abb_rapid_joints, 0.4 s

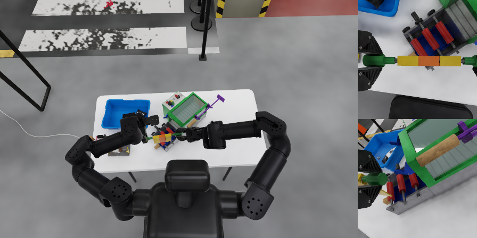R joints -106 -38 119 -124 125 -37 4, 428 31 209, 35 57 -75, -85 -15 -51, 22. L joints -70 59 -75 -127 -15 78 -93, 396 229 213, 1 -4 -100, -98 -18 0, 24. Camera -93 15 1377, 47 1 -88, 1 -100 -1
T_ROB_R: MoveAbsJ [-106.1,-37.9,118.8,-124.5,125.2,-36.7,3.8], vmax, fine, tool0;
T_ROB_R: g_MoveTo 21.8;
T_ROB_L: MoveAbsJ [-70.3,58.6,-75.0,-127.1,-15.3,78.3,-92.7], vmax, fine, tool0;
T_ROB_L: g_MoveTo 23.7;

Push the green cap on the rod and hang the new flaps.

T_ROB_R: MoveAbsJ [-105.3,-35.6,117.4,-123.8,123.5,-38.0,5.1], vmax, fine, tool0;
T_ROB_R: g_MoveTo 8.6;
T_ROB_L: g_MoveTo 8.2;
